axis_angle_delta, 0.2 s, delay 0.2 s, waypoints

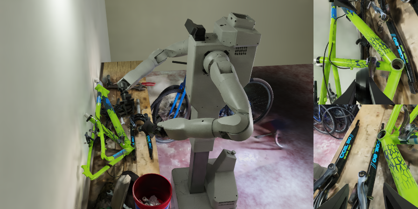R 540 -12 182, -22 79 -57, 97 25 -3, 45. L 472 252 251, 51 -71 -48, -54 17 -82, 15. Camera 534 1576 1332, -9 -82 -56, -99 11 0

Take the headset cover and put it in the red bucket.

right position: 2.6 -5.2 -3.4; rotation: 0.11 0.35 -0.93 6.1; gripper: 4.7
left position: -0.6 6.4 0.5; rotation: 0.17 0.74 0.65 18.0; gripper: 0.0
